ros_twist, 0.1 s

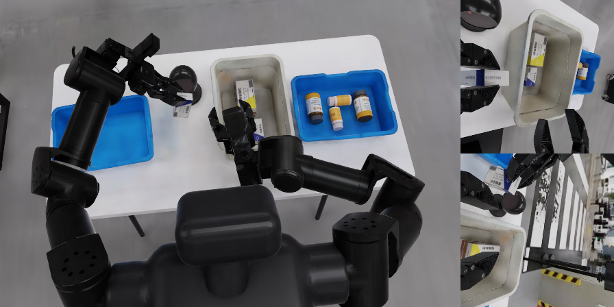R 477 -40 275, 89 12 -45, 17 -98 7, 67. L 546 93 236, -13 -68 -72, -98 -3 21, 23. Camera -43 -14 1296, 35 -2 -94, -10 -100 -2

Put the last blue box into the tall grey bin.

right_twist: {linear: {x: -0.039, y: 0.111, z: 0.056}, angular: {x: -0.03, y: -0.54, z: 0.19}}
right_gripper: {position: 0.068}
left_twist: {linear: {x: -0.035, y: -0.075, z: 0.162}, angular: {x: -0.89, y: 0.47, z: 0.60}}
left_gripper: {position: 0.000}
